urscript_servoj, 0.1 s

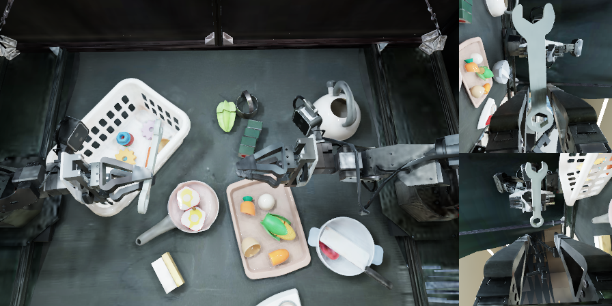R joints -6 -9 58 -6 -49 98, 14 -44 226, 1 100 -2, -8 -2 -100, 31. L joints -11 -28 67 -37 -38 -66, 1 112 226, 16 -98 -11, 9 -10 99, 20. Camera -111 -20 701, 30 -1 -95, -1 -100 0
servoj([-0.0975, -0.1632, 1.0145, -0.0960, -0.8501, 1.7144]) # right
rq_move(126) # right
servoj([-0.2005, -0.4920, 1.1644, -0.6389, -0.6601, -1.1471]) # left
rq_move(173) # left

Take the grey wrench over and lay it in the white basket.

servoj([-0.1016, -0.1668, 1.0285, -0.0914, -0.8488, 1.7112]) # right
rq_move(121) # right
servoj([0.0206, -0.6876, 1.2004, -0.4404, -0.2486, -1.1255]) # left
rq_move(255) # left
